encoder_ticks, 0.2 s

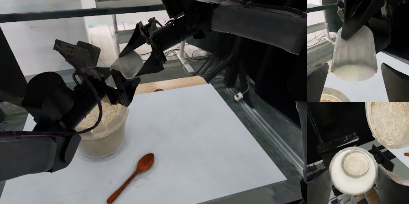R joints 28 118 116 -40 -48 59, 374 54 289, 9 89 -44, -8 -43 -90, 64. L joints -24 80 33 61 22 -6, 352 77 271, 67 -71 23, -73 -68 2, 86. Camera -88 104 552, 74 -18 -65, -24 -97 0
2365,3392,3368,1596,1496,2714,64,1769,2962,2422,2747,2295,1975,86

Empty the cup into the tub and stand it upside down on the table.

2365,3392,3368,1596,1496,2714,22,1759,2966,2448,2739,2275,1985,87
